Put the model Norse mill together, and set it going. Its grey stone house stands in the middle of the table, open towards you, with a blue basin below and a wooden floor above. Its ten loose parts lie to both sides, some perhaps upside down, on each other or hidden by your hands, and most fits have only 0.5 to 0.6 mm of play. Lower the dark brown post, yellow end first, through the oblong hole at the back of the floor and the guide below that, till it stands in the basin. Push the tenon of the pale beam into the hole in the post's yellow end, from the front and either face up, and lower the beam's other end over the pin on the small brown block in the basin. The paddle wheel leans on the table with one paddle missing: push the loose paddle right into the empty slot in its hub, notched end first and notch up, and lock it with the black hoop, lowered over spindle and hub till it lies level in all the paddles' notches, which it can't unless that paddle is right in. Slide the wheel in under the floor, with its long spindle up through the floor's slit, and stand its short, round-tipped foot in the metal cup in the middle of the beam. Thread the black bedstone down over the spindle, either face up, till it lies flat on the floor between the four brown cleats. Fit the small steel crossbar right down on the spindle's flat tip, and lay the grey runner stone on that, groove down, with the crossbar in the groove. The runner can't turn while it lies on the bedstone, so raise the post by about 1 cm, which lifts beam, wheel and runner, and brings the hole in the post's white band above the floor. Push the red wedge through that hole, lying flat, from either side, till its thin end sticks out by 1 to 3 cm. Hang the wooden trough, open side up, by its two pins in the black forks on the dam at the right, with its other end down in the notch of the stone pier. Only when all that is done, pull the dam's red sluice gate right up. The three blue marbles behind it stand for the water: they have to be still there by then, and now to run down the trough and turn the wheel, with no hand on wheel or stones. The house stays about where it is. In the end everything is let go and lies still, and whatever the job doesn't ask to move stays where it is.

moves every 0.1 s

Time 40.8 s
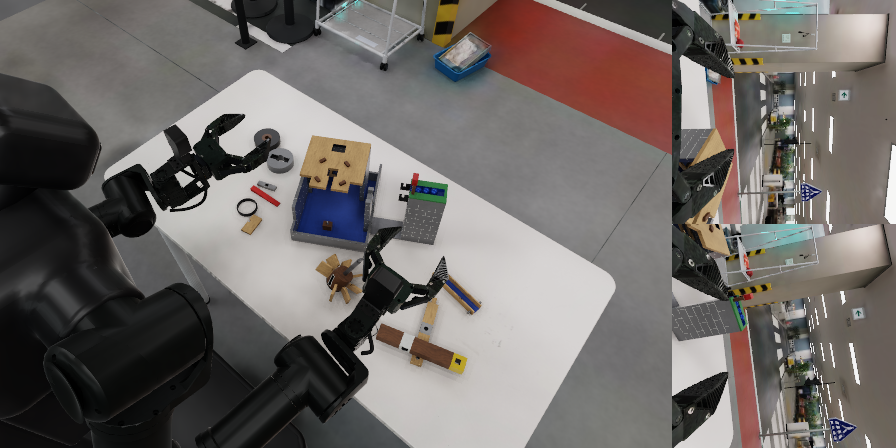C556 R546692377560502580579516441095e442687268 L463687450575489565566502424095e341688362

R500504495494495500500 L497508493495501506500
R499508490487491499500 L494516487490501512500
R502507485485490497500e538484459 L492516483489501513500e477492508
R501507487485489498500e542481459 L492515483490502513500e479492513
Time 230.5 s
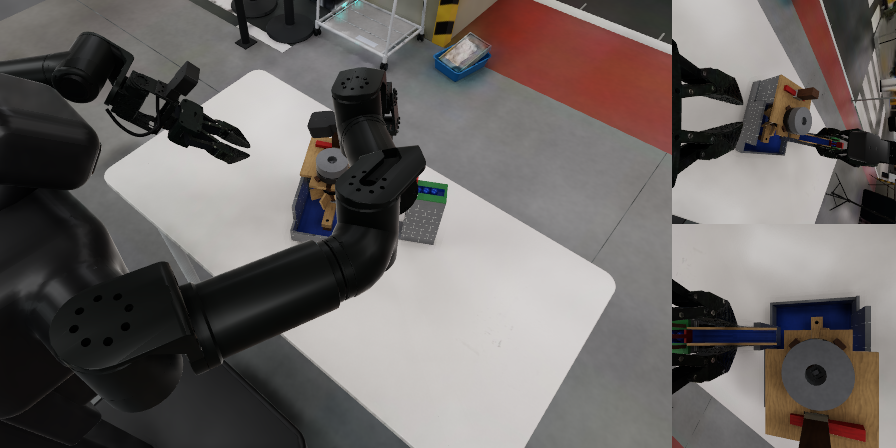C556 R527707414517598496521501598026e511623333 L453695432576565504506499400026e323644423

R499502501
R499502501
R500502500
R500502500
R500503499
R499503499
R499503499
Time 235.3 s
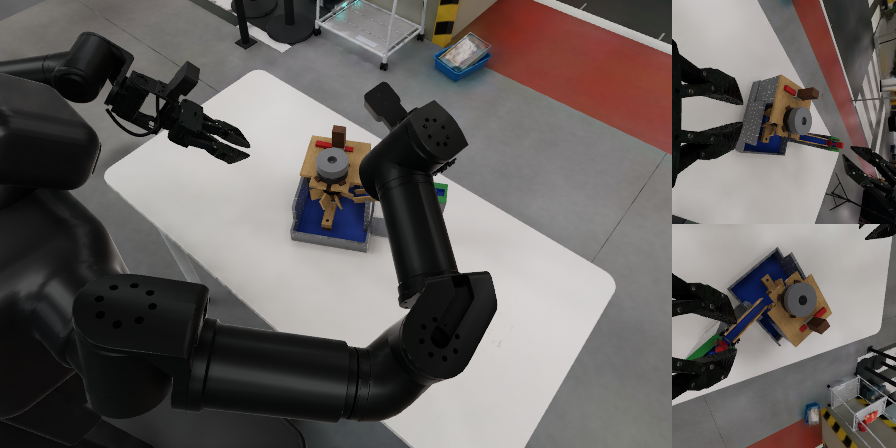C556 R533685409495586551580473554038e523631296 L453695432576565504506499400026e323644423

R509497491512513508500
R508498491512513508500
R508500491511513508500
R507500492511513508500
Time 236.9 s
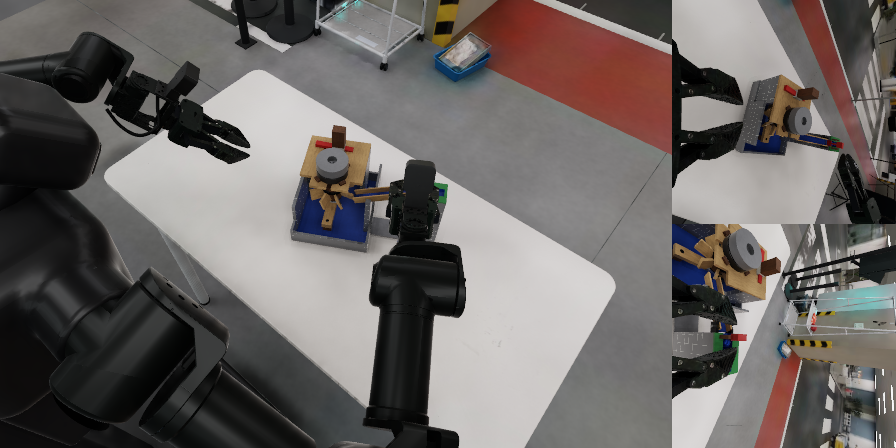C556 R541690406516544588598499482035e508656267 L453695432576565504506499400026e323644423

R502503504502503502500
R501500502
hold
R501498500
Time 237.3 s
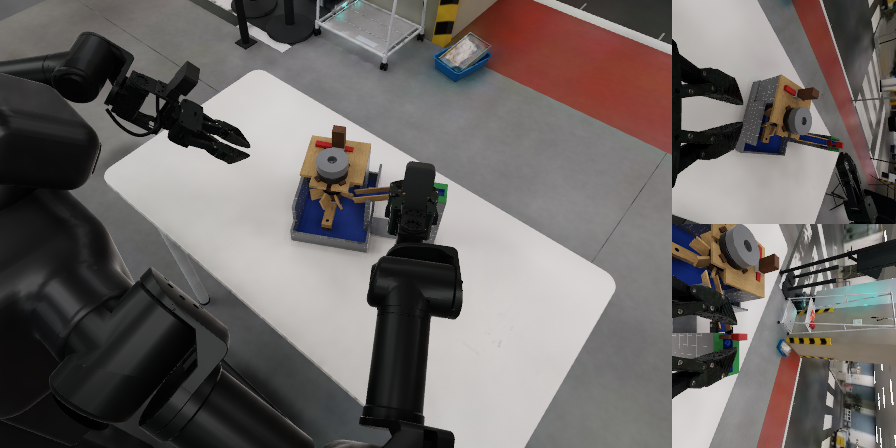C556 R541690406518543588598500480035e507658268 L453695432576565504506499400026e323644423

R501498500
R501498500
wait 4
R501502504
R501504508
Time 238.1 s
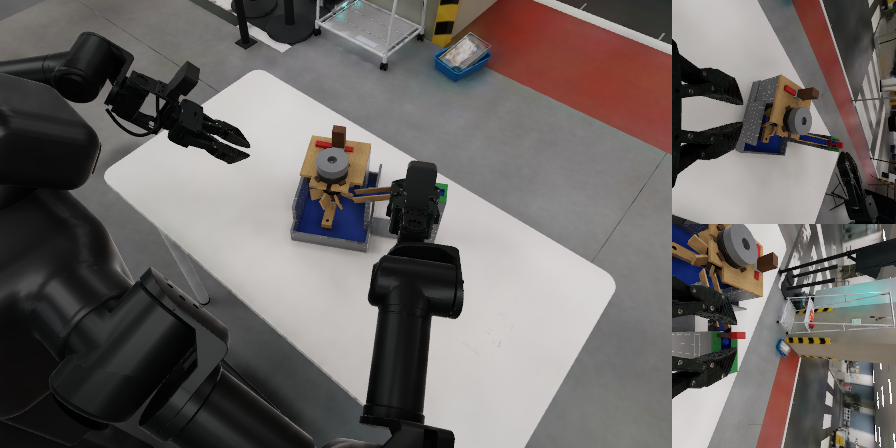C556 R542690407518543589598500480035e507658268 L453695432576565504506499400026e323644423

R500504509
R500505508
R501504507
R500504506
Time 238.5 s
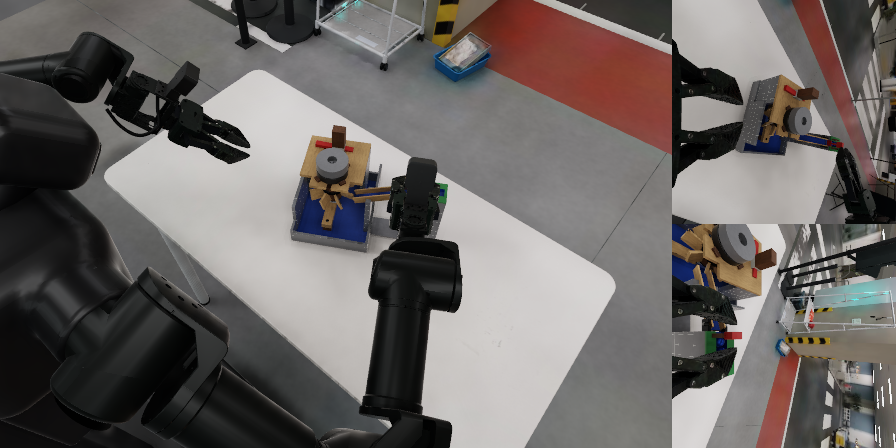C556 R543692410518543589598501480035e507660271 L453695432576565504506499400026e323644423

R500503505
R500504505
R499503504500500500466
R499502502500500500466
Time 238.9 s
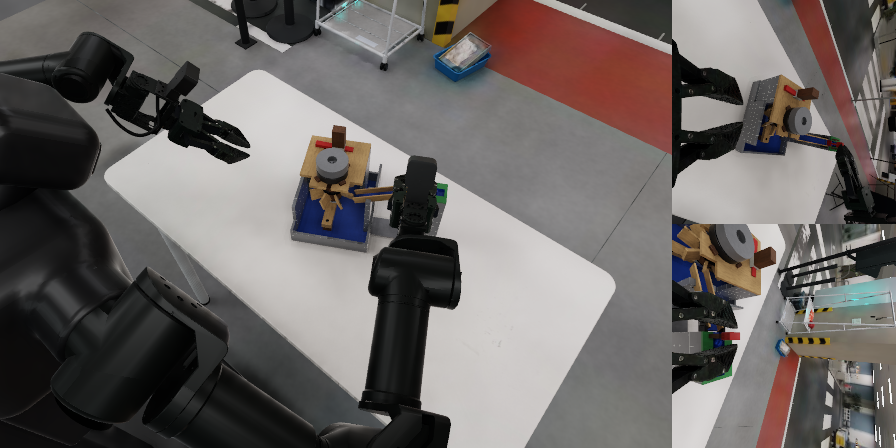C556 R543692412518543589598501480018e507660273 L453695432576565504506499400026e323644423

R499501500499500499476
R499501500499499499489
R500501500500499500489
R500501500500500500489
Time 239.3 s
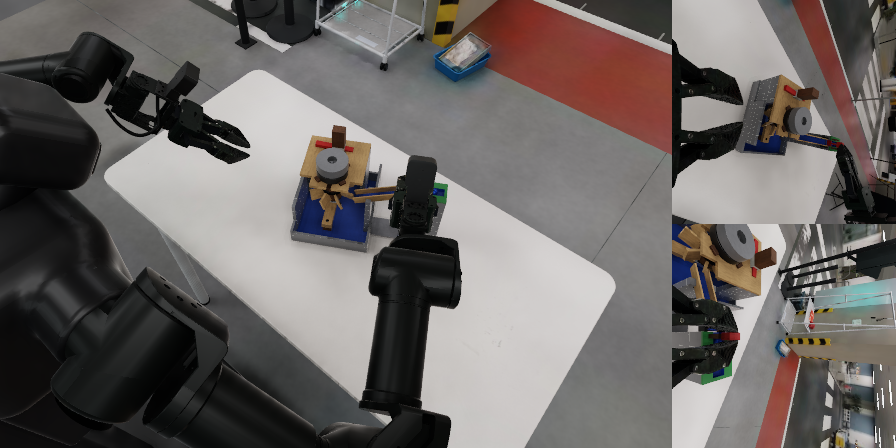C556 R543692412517543589598500481012e507660273 L453695432576565504506499400026e323644423

hold
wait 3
R500499500
R499498500
R499495500
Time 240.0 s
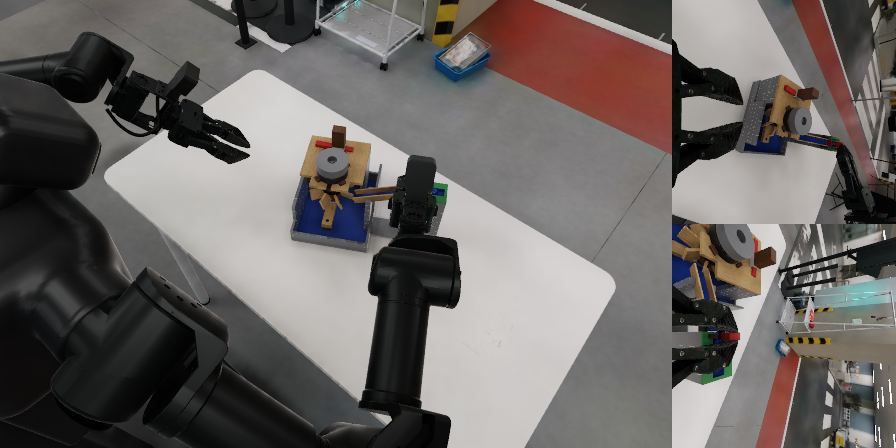C556 R543692412518543589598500480012e507660273 L453695432576565504506499400026e323644423

R499493500
R500490500
R500489500
R500488500
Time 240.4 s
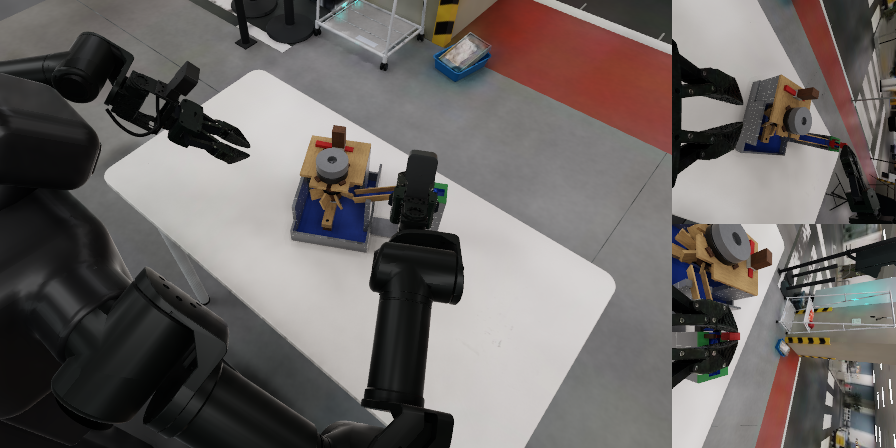C556 R543689412518543589598500480012e508659273 L453695432576565504506499400026e323644423

R500489500
R500491500
R499492500
R499494500
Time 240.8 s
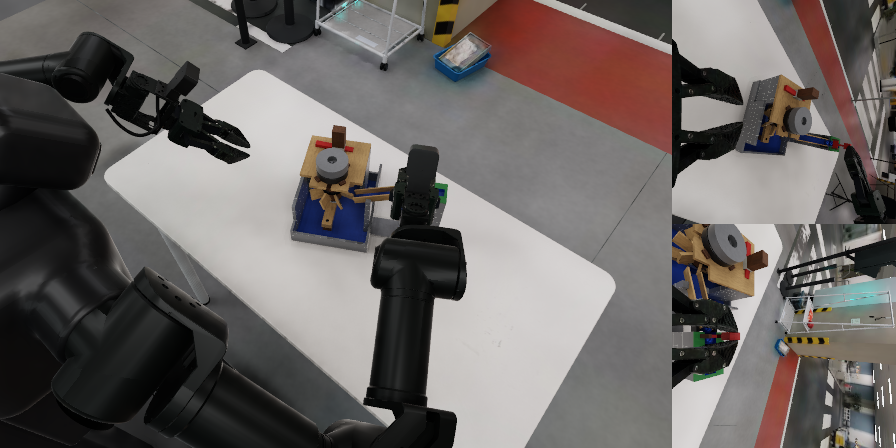C556 R543686412518543589598500480012e509658273 L453695432576565504506499400026e323644423

R500496500
R500498500
R499498500
hold
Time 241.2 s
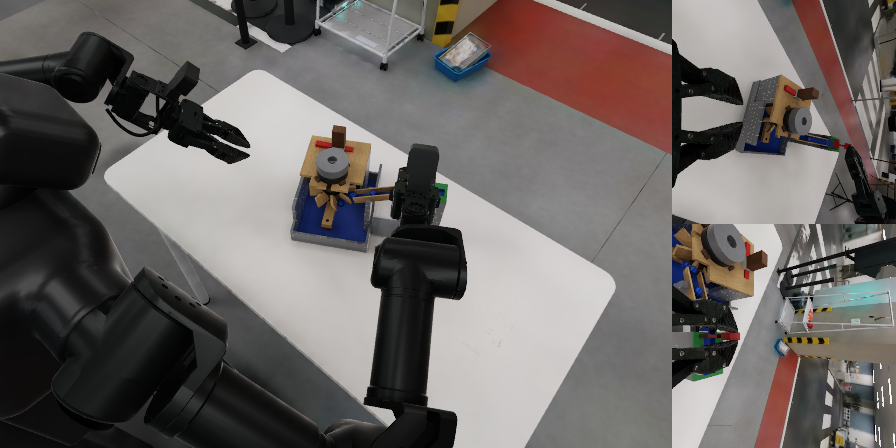C556 R543686412518543589598500480012e509658273 L453695432576565504506499400026e323644423

hold
hold
hold
hold
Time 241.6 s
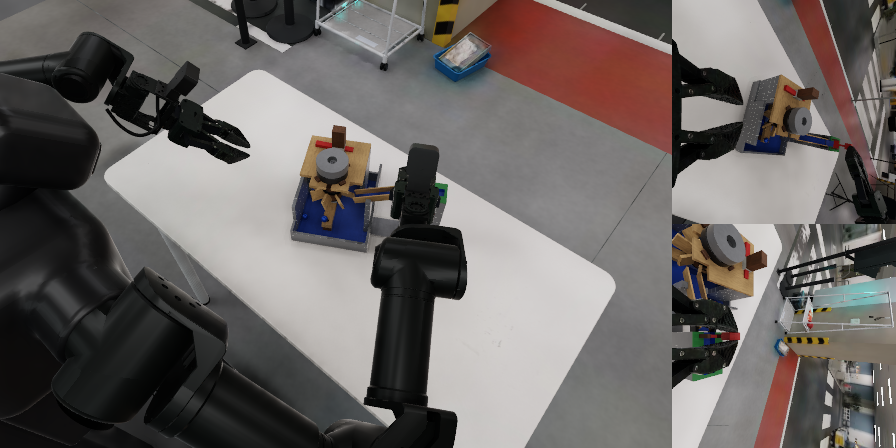C556 R543685412518543589598500480012e509658273 L453695432576565504506499400026e323644423

R500499500500499500519
R500500500500500500519
R500500500500500500516
R499500500500500500507
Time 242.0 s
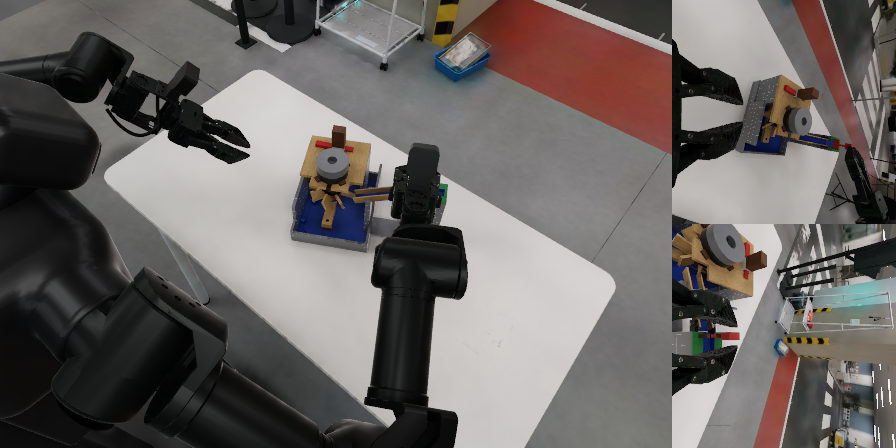C556 R543685412518543589598500480029e509658273 L453695432576565504506499400026e323644423

hold
hold
hold
hold
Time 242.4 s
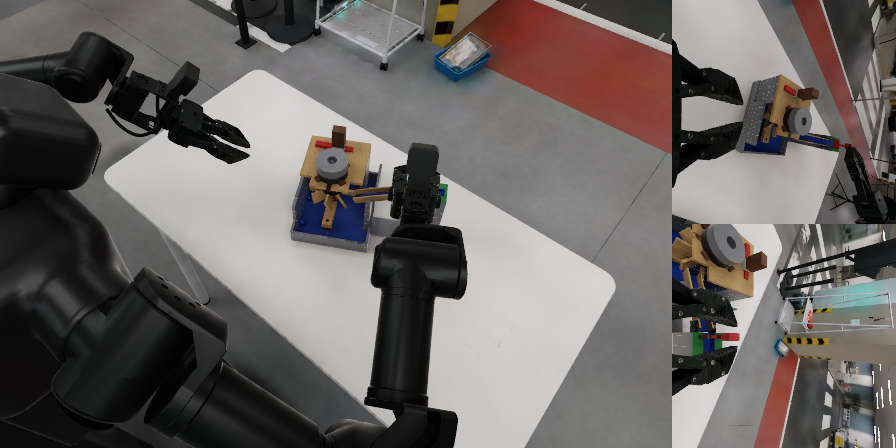C556 R543685412518543589598500480030e509658272 L453695432576565504506499400026e323644423

R499495489500500500507
R496490478500500500507
R498488475500500499512
R498490479500500499509
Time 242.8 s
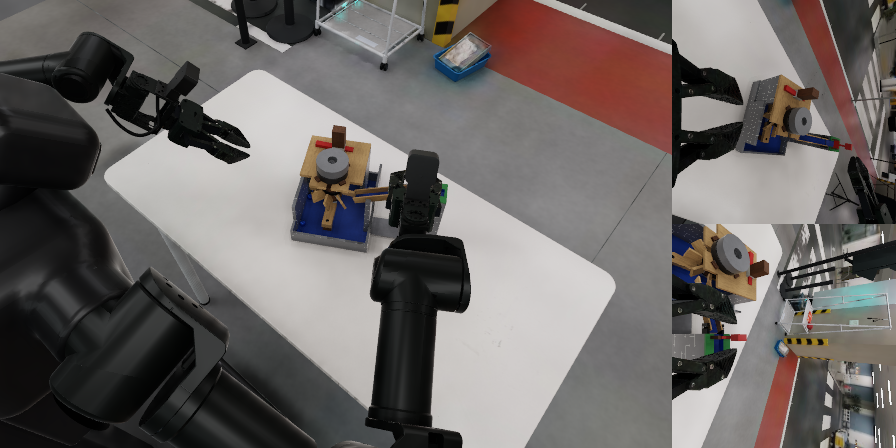C556 R541682404517543589598501481039e509654266 L453695432576565504506499400026e323644423

R498492482500501499506
R499496490
R499497492500500500508
R499496492500500500508
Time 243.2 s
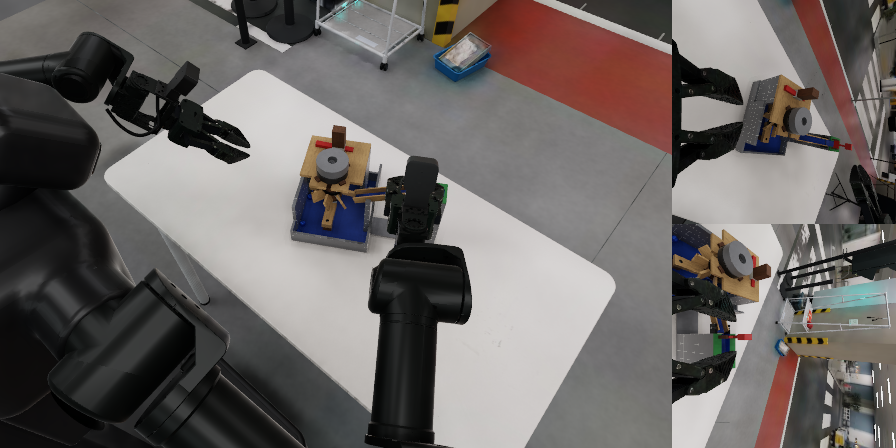C556 R540680400518543589598501480046e508651261 L453695432576565504506499400026e323644423

R500495491500500499506
R499496493
R499496493
R499496493
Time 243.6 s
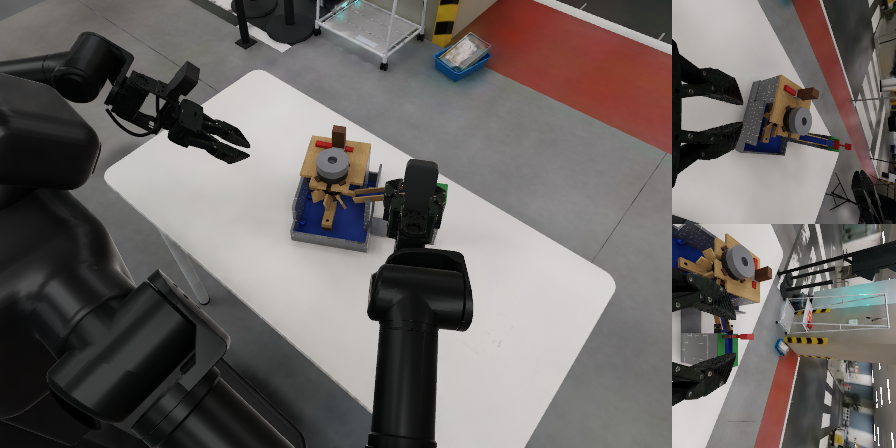C556 R539678397518543589598500480050e508649257 L453695432576565504506499400026e323644423

R500496493
R500497495
R500498498
hold
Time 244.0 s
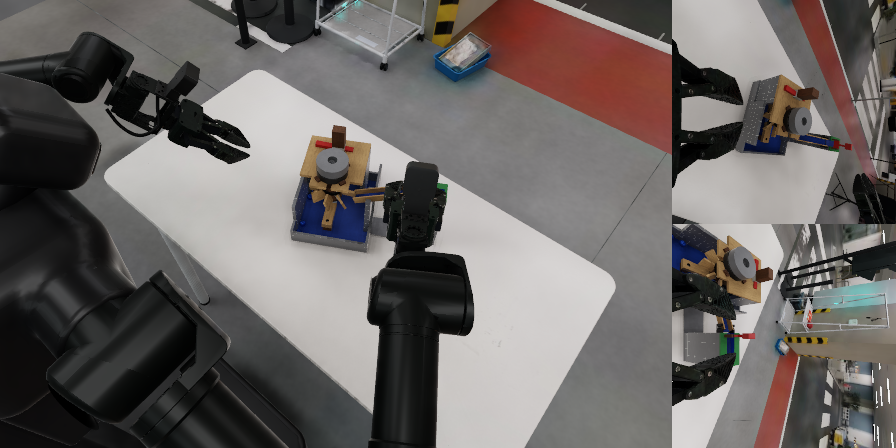C556 R539678395518543589598500480050e508647256 L453695432576565504506499400026e323644423

hold
hold
hold
hold
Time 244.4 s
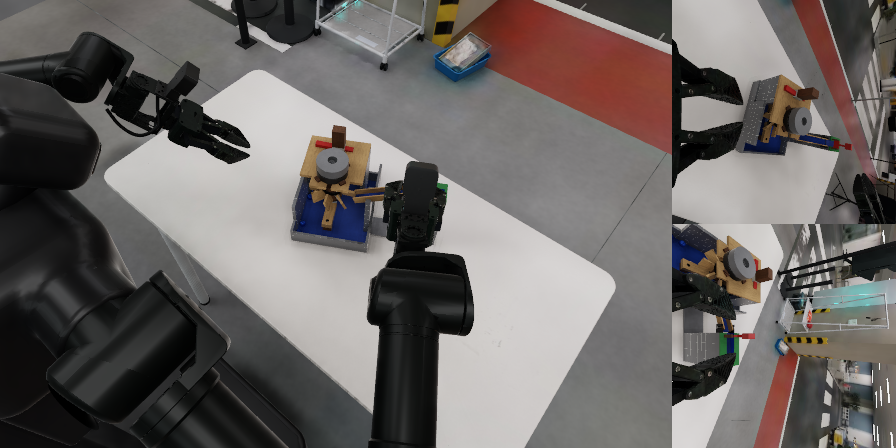C556 R539677395518543589598500480050e508647256 L453695432576565504506499400026e323644423

hold
hold
hold
hold
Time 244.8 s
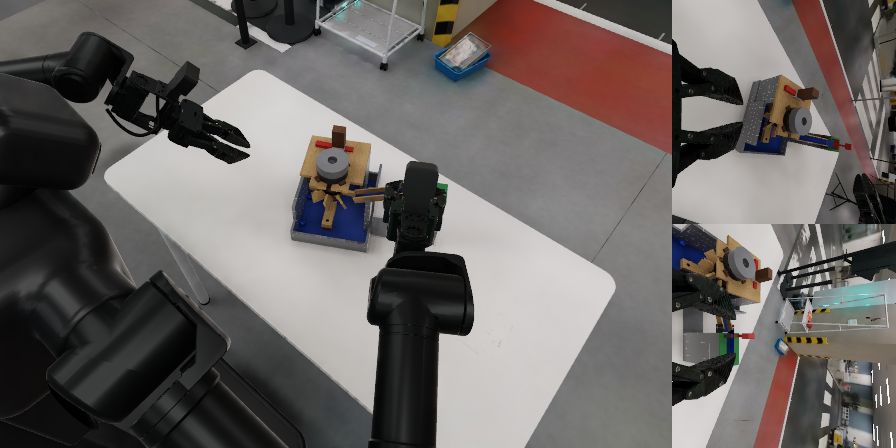C556 R539677395518543589598500480050e508647256 L453695432576565504506499400026e323644423

hold
hold
hold
hold
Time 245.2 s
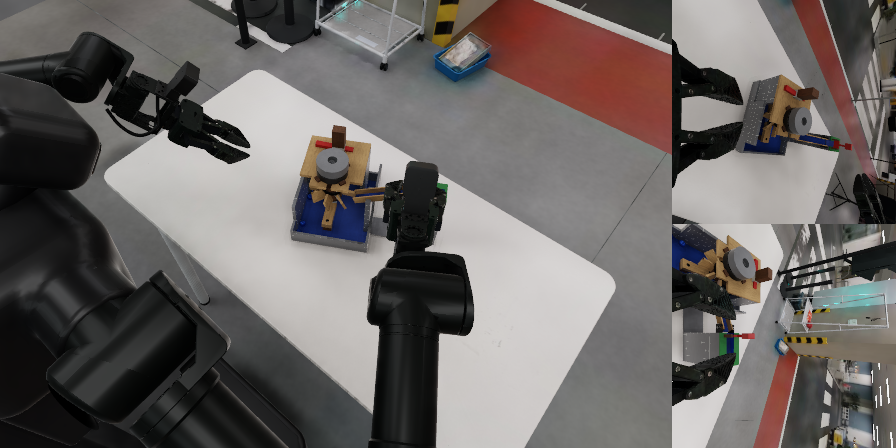C556 R539677395518543589598500480050e508647256 L453695432576565504506499400026e323644423

done
